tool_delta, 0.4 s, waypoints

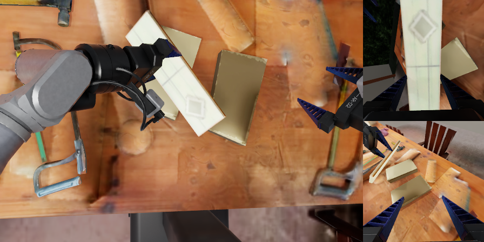R 405 619 122, -55 64 54, 70 0 71, 103. L 71 683 166, 72 68 17, -56 70 -44, 88. Camera 850, 15 99 6, 99 -15 0

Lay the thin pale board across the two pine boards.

R498500500500499500501 L493507530461487469458
